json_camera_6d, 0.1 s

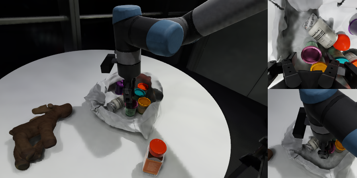R -12 37 570, 3 82 57, 11 -57 81, 63. Camera 438, 13 -81 -58
{"arm": {"position": [-0.012, 0.037, 0.570], "rotation": [-0.993, -0.044, 0.106, 0.112, -0.570, 0.814], "gripper": 0.063}}

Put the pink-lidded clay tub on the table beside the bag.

{"arm": {"position": [-0.012, 0.045, 0.575], "rotation": [-0.993, -0.044, 0.106, 0.112, -0.571, 0.813], "gripper": 0.063}}
